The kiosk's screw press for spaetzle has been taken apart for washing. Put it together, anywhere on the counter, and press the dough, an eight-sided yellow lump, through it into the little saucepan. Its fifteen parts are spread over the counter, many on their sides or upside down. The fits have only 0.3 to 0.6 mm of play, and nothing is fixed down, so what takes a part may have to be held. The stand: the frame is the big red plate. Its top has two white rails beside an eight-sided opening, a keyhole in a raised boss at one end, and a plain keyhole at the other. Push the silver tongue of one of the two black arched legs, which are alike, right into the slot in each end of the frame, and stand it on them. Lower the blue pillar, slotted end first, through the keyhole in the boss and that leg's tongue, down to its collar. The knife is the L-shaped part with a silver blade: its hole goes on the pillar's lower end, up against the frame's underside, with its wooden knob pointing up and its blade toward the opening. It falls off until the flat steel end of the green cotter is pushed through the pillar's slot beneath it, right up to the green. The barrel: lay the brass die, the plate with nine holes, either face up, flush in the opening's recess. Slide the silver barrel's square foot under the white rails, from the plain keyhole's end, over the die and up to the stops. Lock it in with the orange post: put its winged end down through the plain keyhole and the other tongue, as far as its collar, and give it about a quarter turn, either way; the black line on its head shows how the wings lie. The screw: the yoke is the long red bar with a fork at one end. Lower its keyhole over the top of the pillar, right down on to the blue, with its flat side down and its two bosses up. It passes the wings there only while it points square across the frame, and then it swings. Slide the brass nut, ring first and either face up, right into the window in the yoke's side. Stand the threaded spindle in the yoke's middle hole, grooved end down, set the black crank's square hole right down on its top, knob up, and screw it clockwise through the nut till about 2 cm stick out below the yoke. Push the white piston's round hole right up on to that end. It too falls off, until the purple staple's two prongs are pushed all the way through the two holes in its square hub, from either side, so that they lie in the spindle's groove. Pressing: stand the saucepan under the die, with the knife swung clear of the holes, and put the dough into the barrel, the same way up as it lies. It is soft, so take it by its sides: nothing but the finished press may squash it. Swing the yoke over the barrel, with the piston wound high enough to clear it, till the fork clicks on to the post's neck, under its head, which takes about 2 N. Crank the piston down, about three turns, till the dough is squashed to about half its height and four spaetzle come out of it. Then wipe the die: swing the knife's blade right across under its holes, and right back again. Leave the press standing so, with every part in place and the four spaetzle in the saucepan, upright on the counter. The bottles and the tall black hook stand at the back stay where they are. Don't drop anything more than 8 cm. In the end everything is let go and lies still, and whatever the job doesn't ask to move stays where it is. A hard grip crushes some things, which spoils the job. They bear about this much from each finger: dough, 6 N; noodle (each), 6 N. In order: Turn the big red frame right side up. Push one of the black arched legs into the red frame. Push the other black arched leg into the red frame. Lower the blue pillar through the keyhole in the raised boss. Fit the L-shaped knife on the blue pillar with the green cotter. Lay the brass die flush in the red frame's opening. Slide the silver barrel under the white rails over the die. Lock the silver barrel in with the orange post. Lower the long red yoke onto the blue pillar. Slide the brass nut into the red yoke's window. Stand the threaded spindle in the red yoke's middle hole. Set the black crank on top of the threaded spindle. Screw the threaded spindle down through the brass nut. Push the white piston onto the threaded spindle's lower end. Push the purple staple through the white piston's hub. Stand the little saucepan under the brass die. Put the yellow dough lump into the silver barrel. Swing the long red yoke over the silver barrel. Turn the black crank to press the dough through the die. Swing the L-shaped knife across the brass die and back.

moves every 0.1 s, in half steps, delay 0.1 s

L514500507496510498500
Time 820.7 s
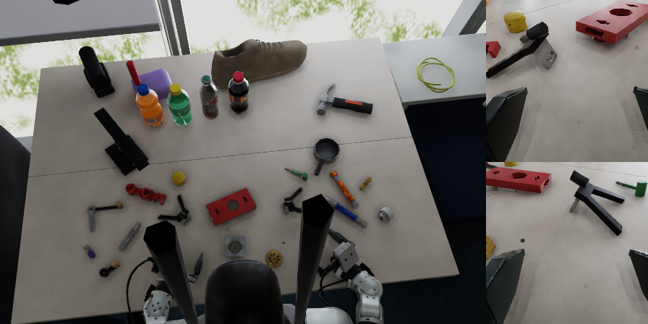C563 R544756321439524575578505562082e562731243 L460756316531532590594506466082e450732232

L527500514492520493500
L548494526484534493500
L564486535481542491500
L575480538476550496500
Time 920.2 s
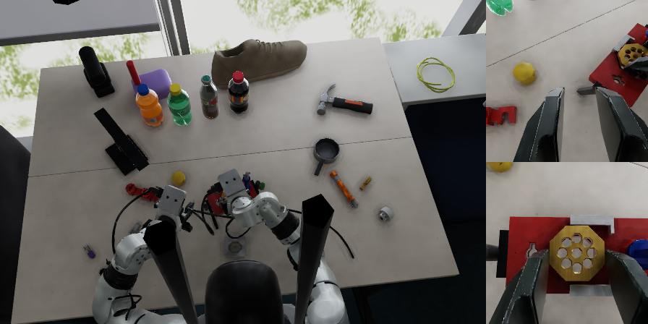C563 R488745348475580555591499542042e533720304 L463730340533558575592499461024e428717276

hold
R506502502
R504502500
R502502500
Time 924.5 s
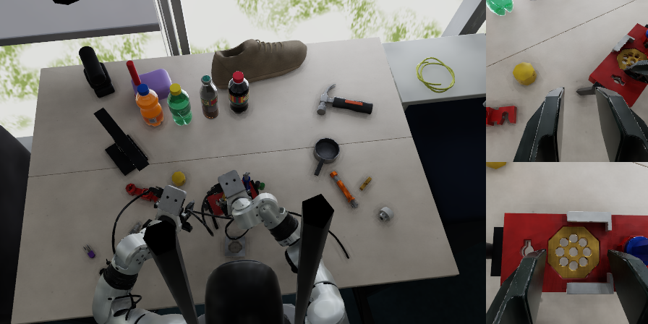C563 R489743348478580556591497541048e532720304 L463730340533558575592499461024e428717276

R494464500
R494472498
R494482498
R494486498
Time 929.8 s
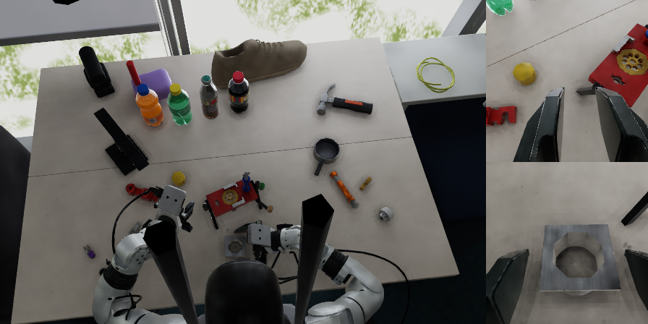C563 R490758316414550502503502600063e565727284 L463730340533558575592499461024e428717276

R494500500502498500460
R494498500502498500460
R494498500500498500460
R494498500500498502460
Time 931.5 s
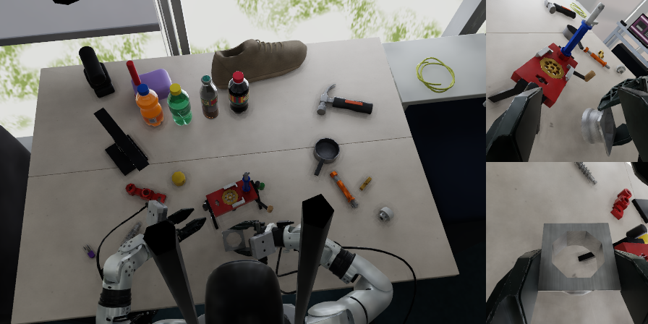C563 R490743319409540512483438576053e569722285 L472729330583510556547435441064e431727262

R505470512590474497490 L541484463498532418506
R507474511589470491490 L544482473497528430500
R507476511589466487490 L545480483496524440500
R507478509586462482490 L541478493499516460500
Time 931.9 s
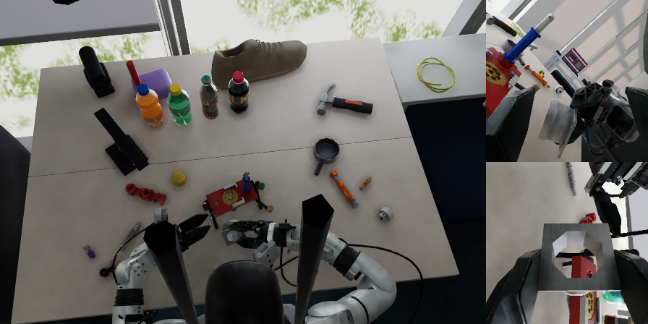C563 R490738321408535515468408522053e569719287 L480726325586471542504422438069e437733263

R507478511584460478490 L532484498500512474500
R509478511580458478490 L520488499501508488500
R509476513580458478490 L512492499501506492500
R509470515578458482490 L508494497500504496500
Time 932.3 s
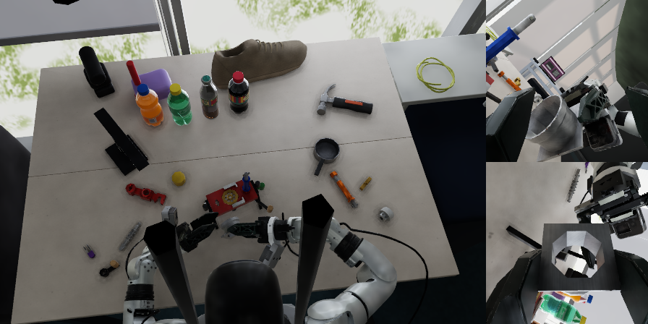C563 R490734321409540508459413473053e569714292 L482725326585465540497421438069e440734264

R509464517575458484490 L506494494
R507456521567464487490 L506492494
R506454523559470490490 L506492494
R506460523542480495490 L506494496
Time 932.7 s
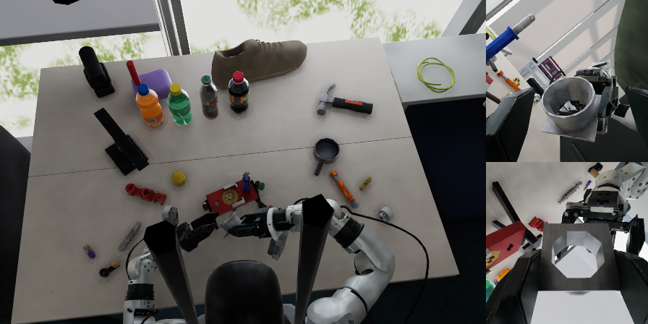C563 R490727323411545502466436431053e567708297 L483725326585464540496422438069e440734265

R507468521532486498490 L504496496
R505480516518496501490
R505486514510500503490
R503488512
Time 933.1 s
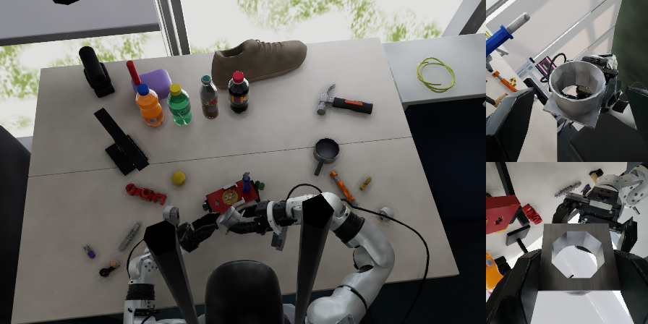C563 R491725324411547501470446421053e566706298 L483724325585464539495422438069e440734265

R503488510
R503488512
R503488512
R501490510
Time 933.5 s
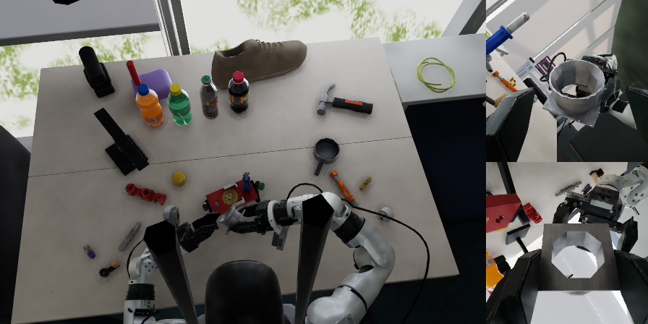C563 R491724324411546502470446421053e566705298 L483724325585464539495422438069e440734265

R502492506
R500496504
hold
hold
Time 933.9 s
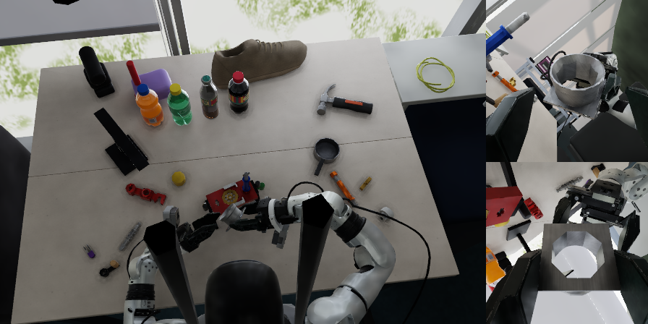C563 R491723325411545503470447421053e566705298 L483724325585464539495422438069e440735265

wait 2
L510496507
L519492511
L519490511
L517490509
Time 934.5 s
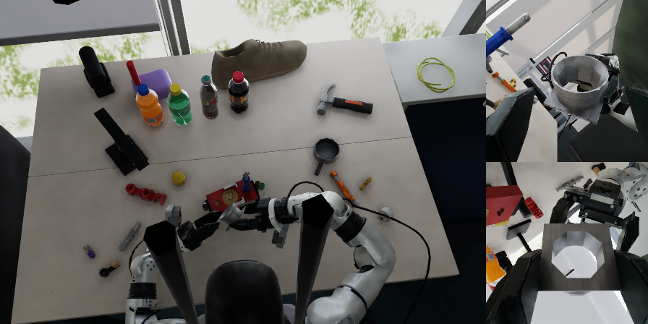C563 R491723325411545503470447421053e566705298 L485723327585464539495422438069e441735266

L516490507
L518490507502500498500
L518490507
L512494507
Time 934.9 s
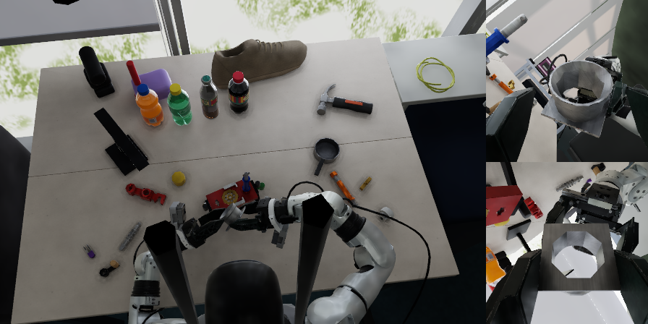C563 R491723325411545503470446421053e566705298 L488722328584463539494422438069e442735267

L510492507
L512492507
L512492505
L508494503502500500460
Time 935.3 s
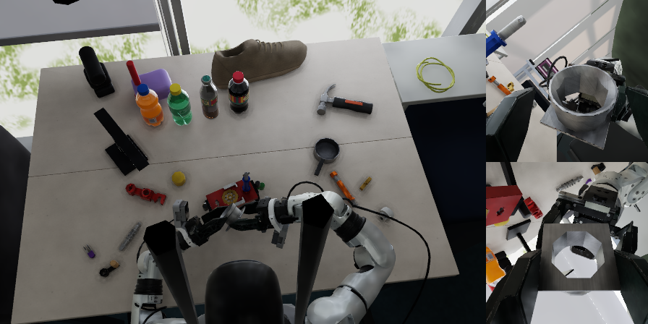C563 R491723325411545503470446421053e566705298 L489722329584463539495422438069e443736268

L504496502502500500460
L502496502502500500460
L502498502502500500460
L502498502502500500460
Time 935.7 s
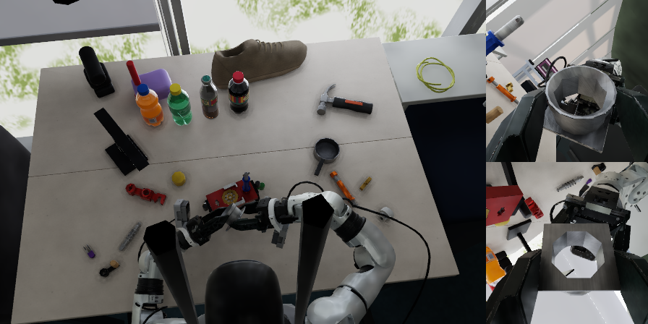C563 R491723326411545504470447421053e566705298 L490721329584463539495422438050e443736268

L502498502500500500460
hold
hold
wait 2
R500500498498500500514
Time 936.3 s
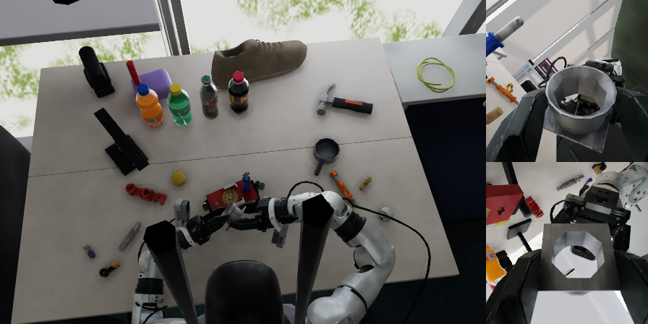C563 R491723326411545504470447421053e566705298 L490721329584463539495422438050e443736268

R500500498498500500512
R500500496498500500510
L498498498
hold
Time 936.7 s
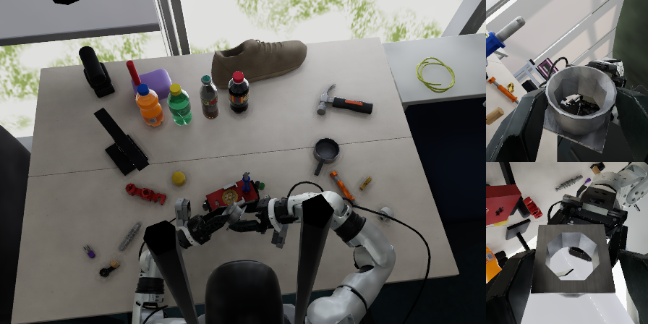C563 R491723325411545503470446421064e566705298 L490721329584464539495422438050e443736268

hold
hold
R514496503
R522490502
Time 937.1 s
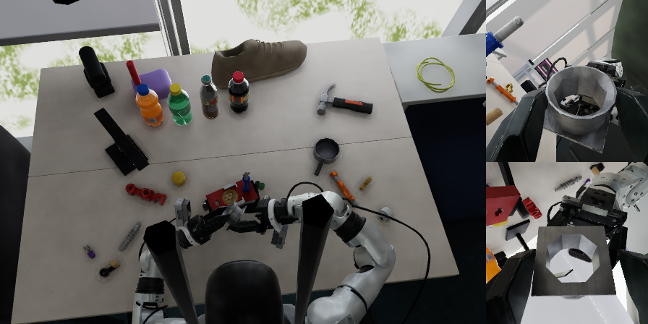C563 R491723325411545503470446421064e567705298 L490721329584463539495422438050e443736268

R522490500
R518490499
R514492497
R516492499
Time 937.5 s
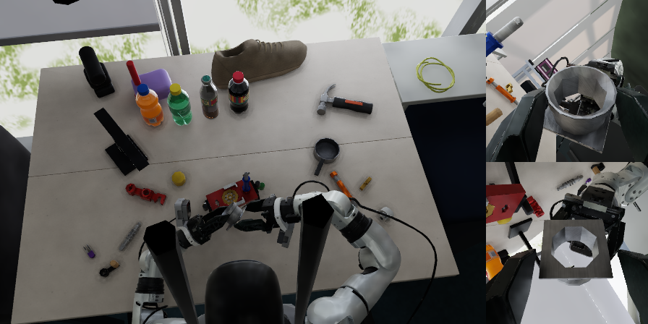C563 R495721325411545503470446421064e569703297 L490721329584463539495422438050e443736268

R516492499
R516492499
R516492499
R512496499
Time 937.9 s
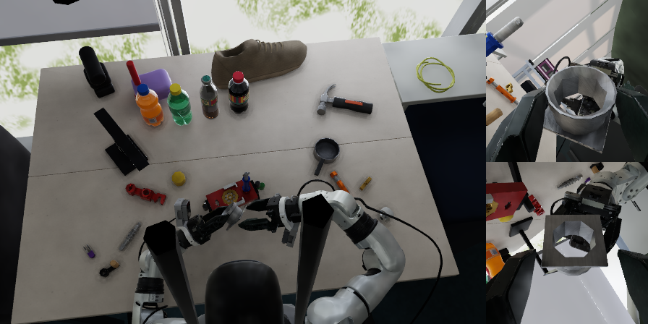C563 R497720325411545503470446421064e570702296 L490721329584463539495422438050e443736268

R508498501
hold
hold
hold
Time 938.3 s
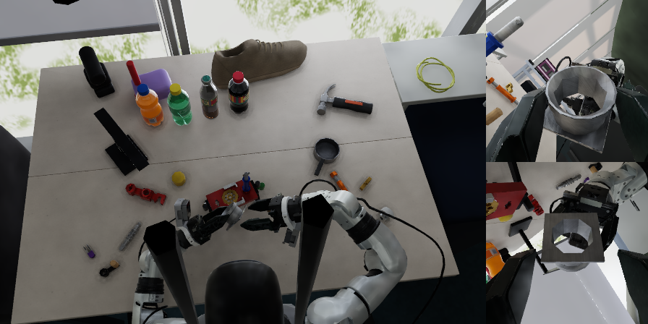C563 R498719325411545503470446421064e571702295 L490721329584463539495422438050e443736268

hold
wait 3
R495490508493508514500 L498504506509492519490
R489478513484518529500 L493508514515486537490
R488462527466532550495 L488516529525476562490
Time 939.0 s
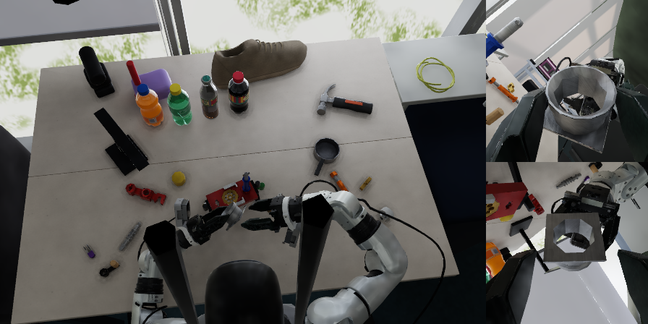C563 R498719326409540506469441425064e571703294 L489721330586469540503424435050e442735269

R491452539455540561495 L483522541531470572490
R504456554445546562492 L478522549536466579490
R514462561439546560494 L476524552538466581490
R523476564432546555492 L476530552536466581490
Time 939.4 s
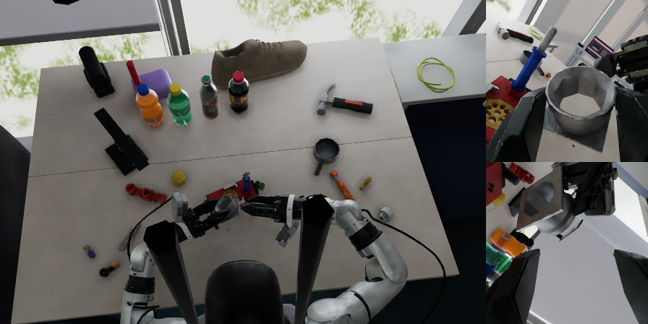C563 R498714334404513523477414455055e572709290 L486726336585500552544448427050e437731270

R527488562426542553495 L476534552536466581490
R532502560420538548493 L479542543531470570490
R534514557417532544495 L481544535528476560490
R533530547413526542493 L486538523521484540490
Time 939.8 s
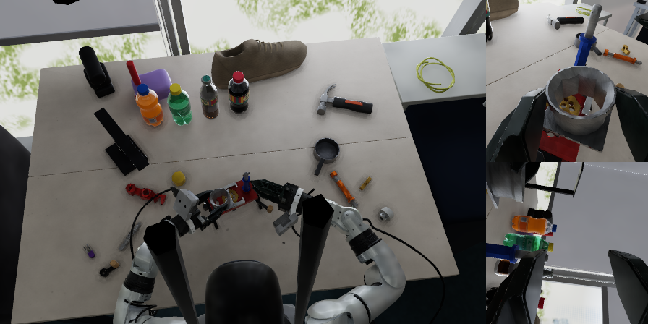C563 R504714345410503544497400501047e572713288 L482733343571523566570484430050e435729271

R529540540411520542495 L489530515514488527490
R522546530409514541493 L491516511509492513490
R518548523409508541495 L493506508506494506490
R511550513409502543495 L495500508504496502490
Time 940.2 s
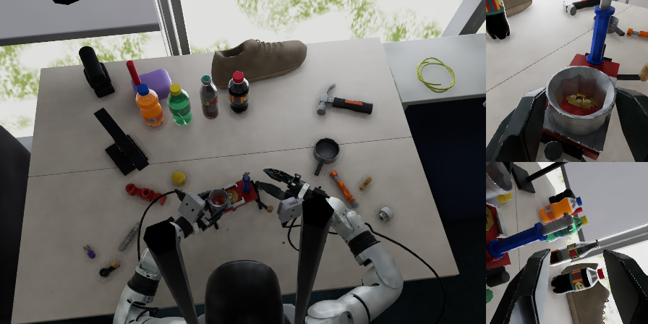C563 R510722352415509552521416550039e571716288 L482737344566527570573496432050e435729271

R504550506410496546500 L495500508
R492544499412490550500 L496498506
R486540495414486552500 L493498508
R473526492424484553500 L496498506
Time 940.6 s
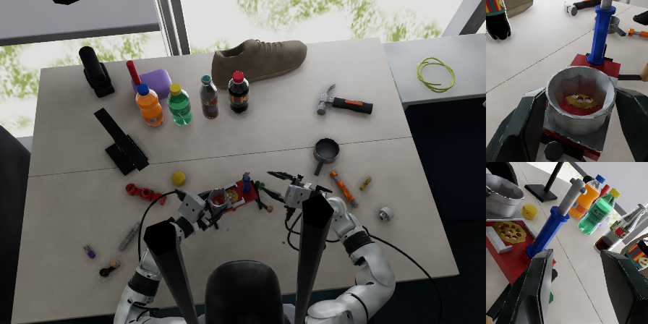C563 R510731353410510543538467586037e567720290 L481737344566527570574496433050e435730271

R463516491432482549500 L496498504
R461506491453484539500 L498496504
R464500493468488526500 L500496502
R476498494485492513500
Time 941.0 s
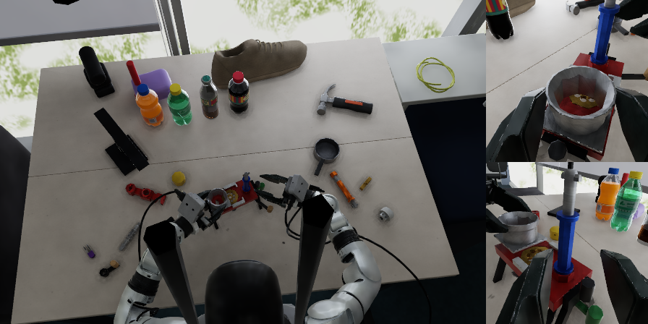C563 R505733352407502537537499593037e563722292 L481737345565527571574497433050e435730271

R482494495494494506500
R486494493500494504500
R486494493500494502500
R488492493502494502500
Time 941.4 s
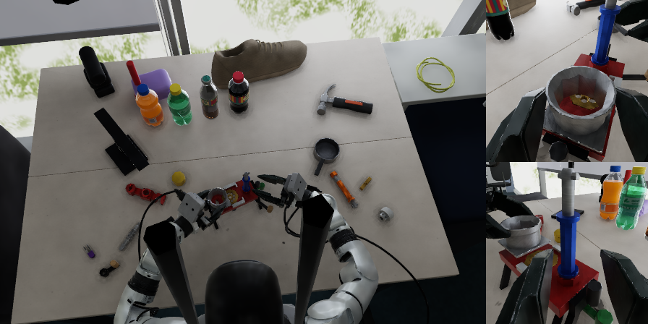C563 R504733352407502536536502593037e562723292 L481737345565527571574497433050e435730271

R488492493
R490494493
R492496495
R496498498
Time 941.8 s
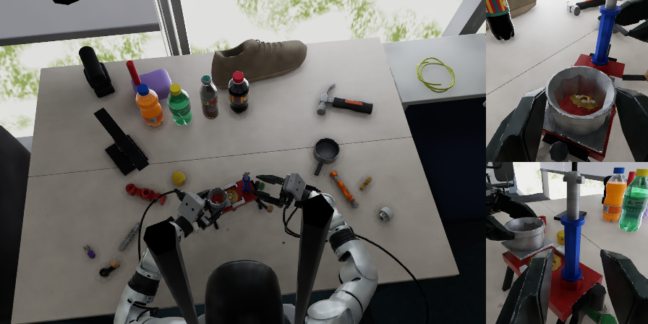C563 R503733352406501535535501594037e562723292 L481737345565527571574497433050e436730271

hold
hold
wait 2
R490498503
R481496507
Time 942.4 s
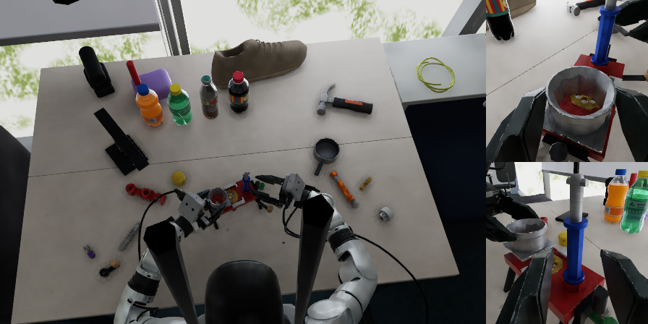C563 R503732351406501534534501594037e561723293 L481737345565527571574497433050e436730271

R481498507
R485504507
R488506505
R485506507
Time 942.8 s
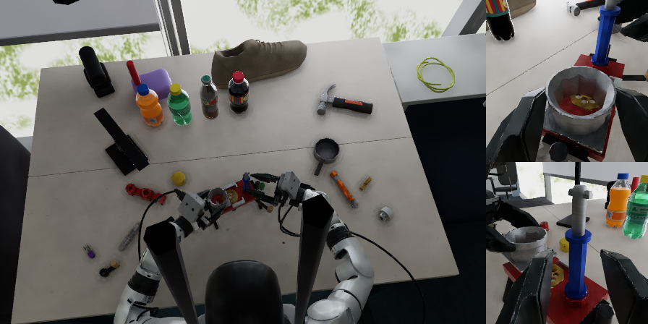C563 R499731352406499534534502594037e560723294 L481737345565527571574497433050e436730271

R490506505
R490506505
R490508505
R490506503500502498464
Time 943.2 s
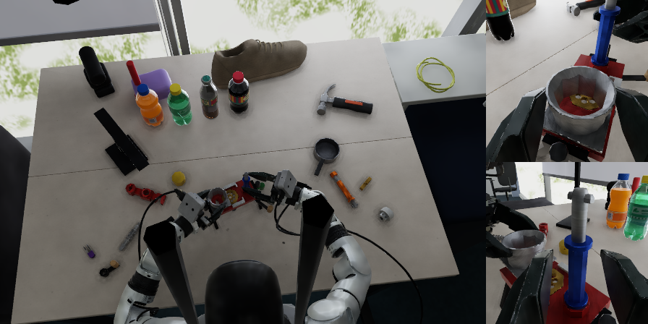C563 R497731353406499534534502594037e558723295 L481737345565527571574497433050e436730271

R496506502500502498464
R500504500500500498478
R500506498500500498487
R500506500500500498487
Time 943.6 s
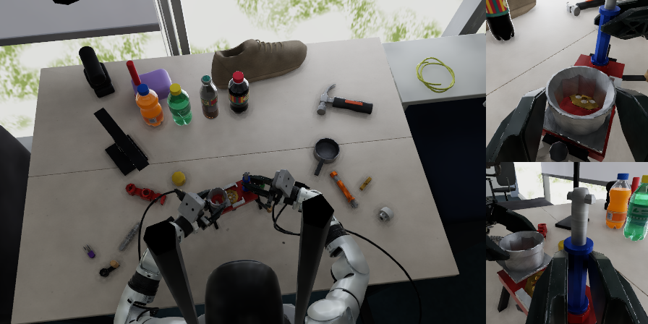C563 R497731354406499534534502594014e558723295 L481737345565527571574497433050e436730271

R500504500500500498487
R500504500
R500504500
R500504500
R500504500
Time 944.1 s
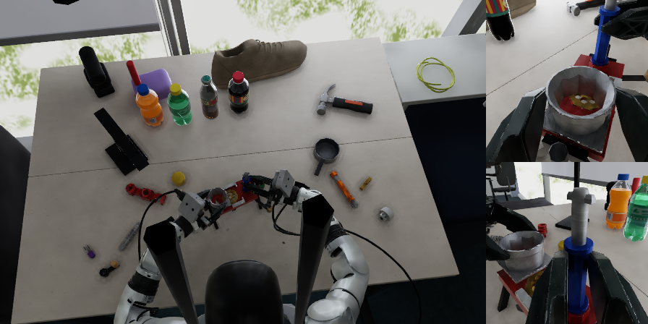C563 R497731353406499534534501594014e557723295 L481737345565527571574497433050e436730271

R500504500
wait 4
L500504500
L498508500
L498512502502500502490
L498520500
L498522498
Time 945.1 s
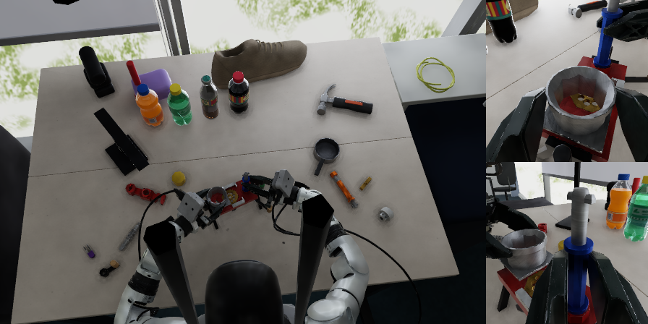C563 R497731353406499534534501594014e557723295 L481737345564526572575499434050e436730271

L498522498
L502518500
L506516500
L510512501
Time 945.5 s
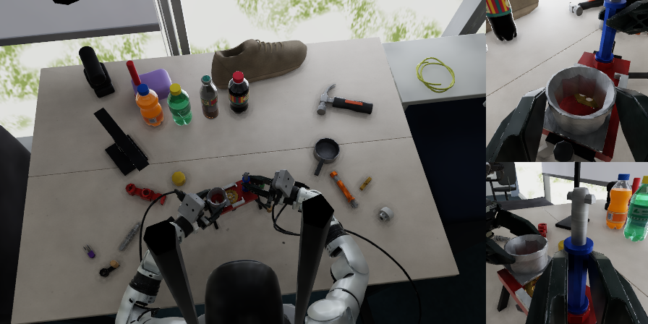C563 R497731353406499534534501594014e557723295 L481739346564526572575498434050e436730271

L510508503
L514506503
L514504503
L510502503
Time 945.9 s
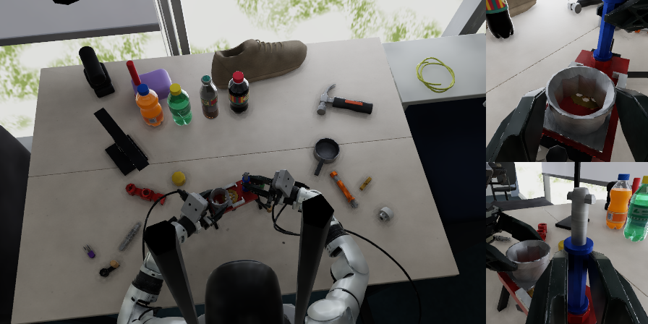C563 R497731354406499534534501594014e557723295 L483740346565527571574498433050e437731271

L504502500
hold
hold
L508502503
L514502505
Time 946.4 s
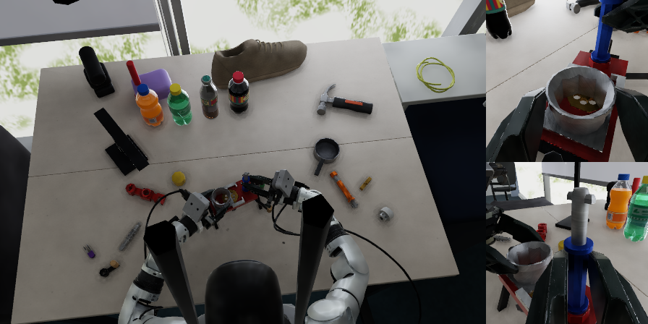C563 R497731354406499534534501594014e557723295 L484740346565527571574498433050e438731272

L518502507
L518502507
L512504505
L512502505
